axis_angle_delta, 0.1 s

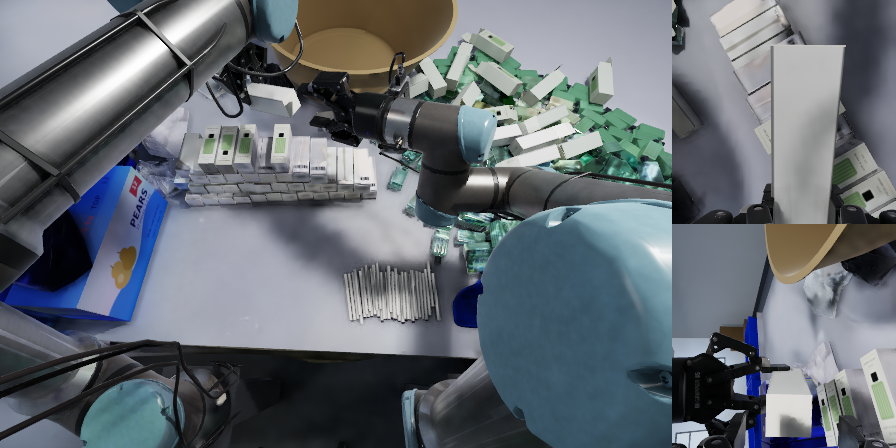R 527 71 301, 45 85 -27, -13 -23 -96, 68. L 591 195 273, 1 1 -100, -88 48 0, 37. Camera 76 1 750, 42 3 -91, 3 -100 -2

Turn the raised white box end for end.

right position: 0.0 0.1 0.2; rotation: -0.02 -0.09 1.00 0.3; gripper: 6.8
left position: -0.1 0.0 0.5; rotation: -0.19 0.21 0.96 1.3; gripper: 0.0
